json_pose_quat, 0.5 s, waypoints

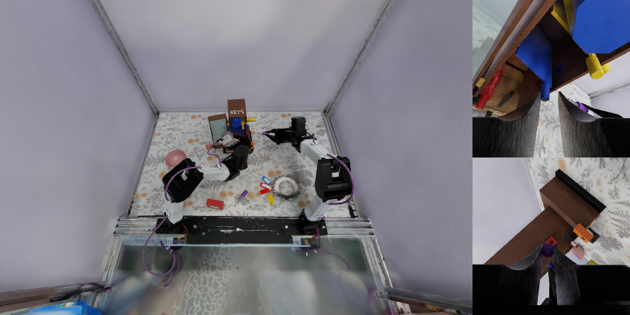R 449 -152 159, 64 49 -59, -68 3 -73, 18. L 412 -16 185, 100 7 -2, 6 -72 69, 24. Camera -173 -1 957, 51 2 -86, 1 -100 -2
{"right": {"position": [0.449, -0.152, 0.159], "rotation": [0.443, -0.689, 0.564, -0.105], "gripper": 0.018}, "left": {"position": [0.412, -0.016, 0.185], "rotation": [0.239, 0.651, 0.290, 0.660], "gripper": 0.024}}

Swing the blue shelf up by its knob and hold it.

{"right": {"position": [0.470, -0.123, 0.197], "rotation": [0.503, -0.698, 0.485, -0.159], "gripper": 0.000}, "left": {"position": [0.409, -0.016, 0.217], "rotation": [0.249, 0.643, 0.295, 0.662]}}
